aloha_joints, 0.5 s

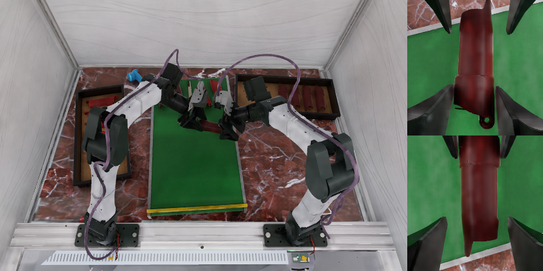R joints 22 97 71 -31 -39 -42, 339 -75 125, 17 74 -65, 97 -24 -2, 63. L joints -25 122 101 -51 60 69, 359 -3 129, -22 -85 -48, -97 25 1, 41. Camera -182 6 952, 51 -1 -86, 0 -100 1
[-0.442, 2.125, 1.763, -0.898, 1.041, 1.202, 0.46, 0.379, 1.689, 1.242, -0.543, -0.676, -0.730, 0.71]

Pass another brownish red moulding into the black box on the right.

[-0.442, 2.125, 1.763, -0.902, 1.043, 1.201, 0.23, 0.379, 1.691, 1.242, -0.538, -0.670, -0.731, 0.18]
